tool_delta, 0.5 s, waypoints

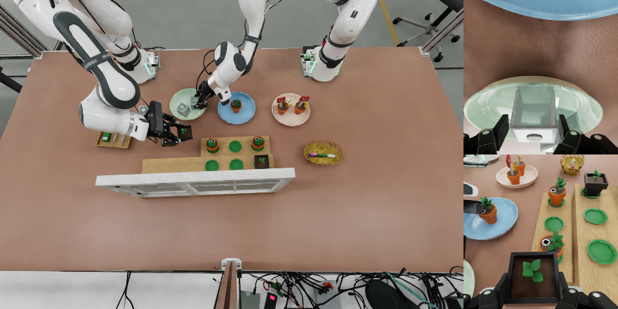R -222 763 367, 70 70 14, 18 1 -98, 61. L -206 888 610, -64 76 -1, 1 0 -100, 64. Camera 935, -2 94 33, 100 2 0

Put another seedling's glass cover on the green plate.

R572567548488501511485 L500500465500500500501
